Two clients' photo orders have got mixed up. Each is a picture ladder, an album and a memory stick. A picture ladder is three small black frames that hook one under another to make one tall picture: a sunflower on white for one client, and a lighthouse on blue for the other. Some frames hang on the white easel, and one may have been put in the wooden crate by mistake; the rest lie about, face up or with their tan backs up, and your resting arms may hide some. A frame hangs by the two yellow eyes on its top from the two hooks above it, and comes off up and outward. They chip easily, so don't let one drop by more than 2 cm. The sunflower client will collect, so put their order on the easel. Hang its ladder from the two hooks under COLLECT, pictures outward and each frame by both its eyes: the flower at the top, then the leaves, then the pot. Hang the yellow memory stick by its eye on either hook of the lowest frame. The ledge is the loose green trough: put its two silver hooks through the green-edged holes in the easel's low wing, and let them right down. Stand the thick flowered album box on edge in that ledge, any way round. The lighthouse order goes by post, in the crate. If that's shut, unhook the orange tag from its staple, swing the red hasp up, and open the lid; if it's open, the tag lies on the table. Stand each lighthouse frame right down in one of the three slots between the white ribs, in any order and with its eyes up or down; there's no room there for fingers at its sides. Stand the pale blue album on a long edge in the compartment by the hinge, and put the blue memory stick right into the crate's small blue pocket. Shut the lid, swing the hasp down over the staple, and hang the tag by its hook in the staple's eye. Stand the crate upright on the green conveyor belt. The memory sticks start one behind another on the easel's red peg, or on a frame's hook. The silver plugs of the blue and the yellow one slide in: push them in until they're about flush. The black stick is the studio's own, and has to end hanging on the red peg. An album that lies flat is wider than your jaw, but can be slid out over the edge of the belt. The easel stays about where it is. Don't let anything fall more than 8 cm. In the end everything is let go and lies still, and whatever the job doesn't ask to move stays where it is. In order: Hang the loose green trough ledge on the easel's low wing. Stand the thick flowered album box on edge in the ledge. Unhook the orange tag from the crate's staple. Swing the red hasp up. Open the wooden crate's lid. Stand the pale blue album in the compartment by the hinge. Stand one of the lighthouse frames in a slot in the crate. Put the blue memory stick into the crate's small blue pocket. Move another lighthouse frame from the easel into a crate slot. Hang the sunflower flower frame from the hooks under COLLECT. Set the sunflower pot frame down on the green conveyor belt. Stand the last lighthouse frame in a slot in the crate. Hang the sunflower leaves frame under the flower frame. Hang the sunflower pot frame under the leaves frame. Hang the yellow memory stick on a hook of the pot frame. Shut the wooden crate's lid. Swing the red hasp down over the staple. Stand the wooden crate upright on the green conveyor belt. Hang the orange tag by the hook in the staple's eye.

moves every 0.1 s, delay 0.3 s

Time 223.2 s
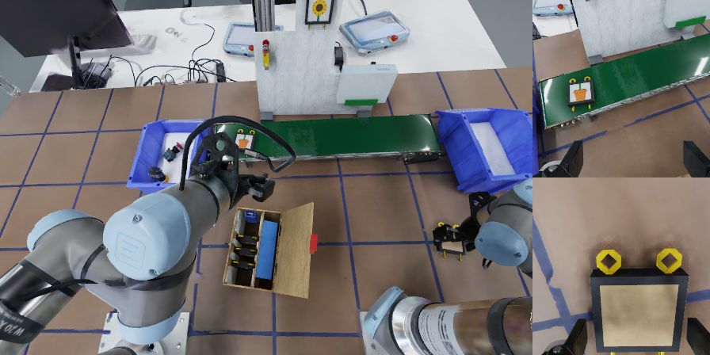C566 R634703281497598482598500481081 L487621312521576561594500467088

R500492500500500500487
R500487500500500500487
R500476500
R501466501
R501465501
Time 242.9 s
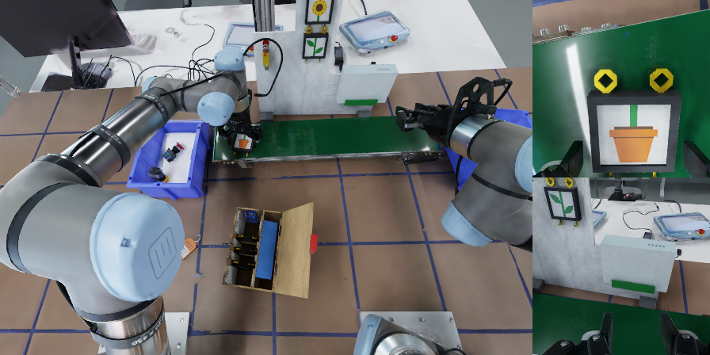C566 R584625353485558580598500519045 L473686367497599484599500483088

L500502500500500501487
L500499499500500500488
L500493499500500500488
L500488499500500500488
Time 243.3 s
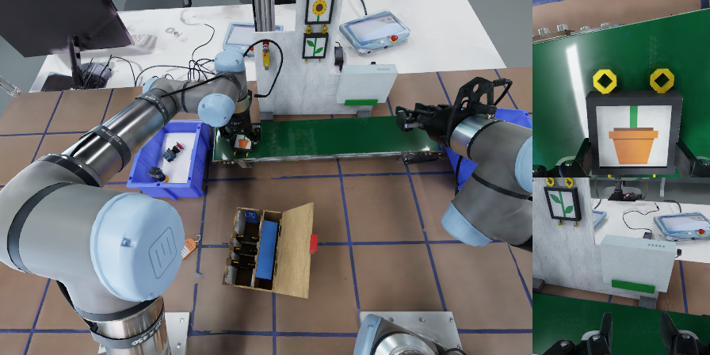C566 R584625353485558580598500519045 L473687367497599484599500483072

L500477499
L500465499
L500462501
L500464500
L500473500
L500481500
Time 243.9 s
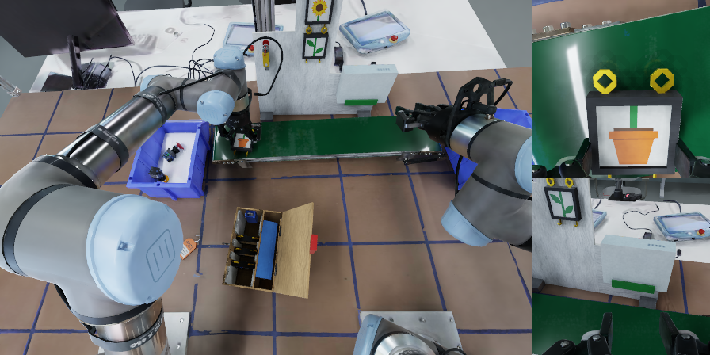C566 R584625353485558580598500519045 L473683366497599483599500483072

L500487501
L500492501
L500494501
L500497501
